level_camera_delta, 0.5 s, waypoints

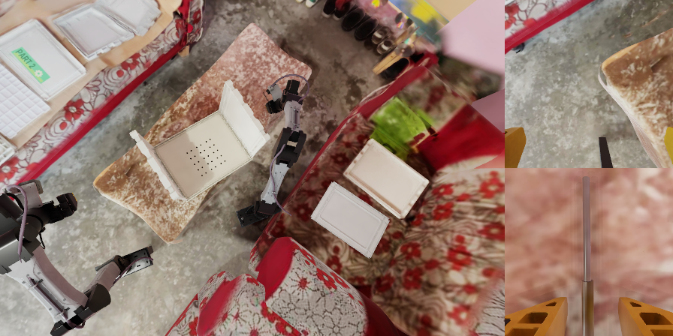R 319 1166 557, -20 92 35, 86 0 50, 33. L -474 874 31, -18 89 43, 93 1 36, 94. Camera 1180, 18 97 18, 98 -18 0

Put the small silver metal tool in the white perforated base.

R500501500498500501467 L500500500
